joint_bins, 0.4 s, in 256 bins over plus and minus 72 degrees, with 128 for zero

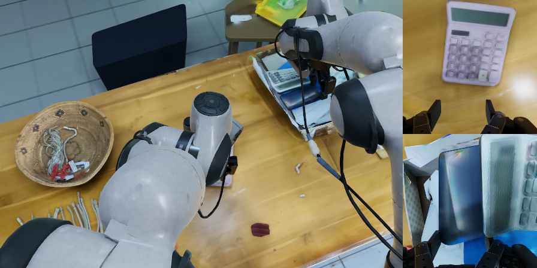R joints 0 43 -19 -91 4 120 -106, 609 -515 77, -23 -10 -97, 97 -6 -23, 66. L joints -47 24 6 -119 -4 143 -21, 445 -80 93, 0 0 -100, -30 -95 0, 66. Camera 62 85 1039, 47 -18 -86, -35 -94 0

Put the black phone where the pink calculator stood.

129 121 127 118 126 131 128 144 127 128 129 128 127 128 128 189
